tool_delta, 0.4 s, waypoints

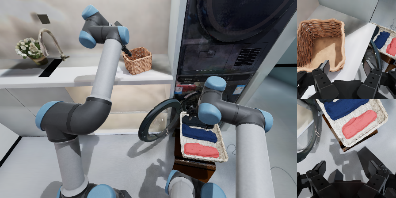R 252 643 417, -2 100 0, 75 2 -66, 85. L -145 407 805, 50 83 25, 44 0 -90, 70. Camera 723, -3 72 69, 100 3 0

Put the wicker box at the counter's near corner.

R500500500 L514476511498504503500
